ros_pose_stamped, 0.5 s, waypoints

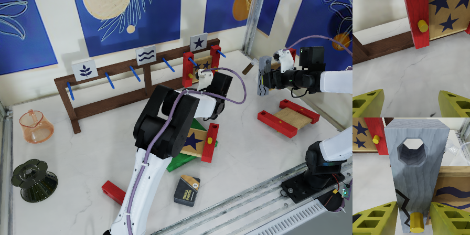R 361 -375 145, 86 5 -50, 5 -100 -1, 32. L 433 -104 96, 88 -10 -46, -20 -96 -19, 56. Camera -200 257 693, 65 -29 -70, -41 -91 0
right_pose: {position: {x: 0.3606, y: -0.3754, z: 0.1447}, orientation: {x: -0.866, y: -0.017, z: -0.499, w: 0.018}}
right_gripper: {position: 0.0325}
left_pose: {position: {x: 0.4327, y: -0.1038, z: 0.0964}, orientation: {x: -0.843, y: 0.137, z: -0.519, w: 0.028}}
left_gripper: {position: 0.0562}

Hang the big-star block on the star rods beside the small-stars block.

right_pose: {position: {x: 0.3607, y: -0.3753, z: 0.1448}, orientation: {x: -0.866, y: -0.017, z: -0.500, w: 0.018}}
right_gripper: {position: 0.0000}
left_pose: {position: {x: 0.3947, y: -0.0574, z: 0.1108}, orientation: {x: -0.918, y: 0.212, z: -0.335, w: 0.012}}
left_gripper: {position: 0.0566}
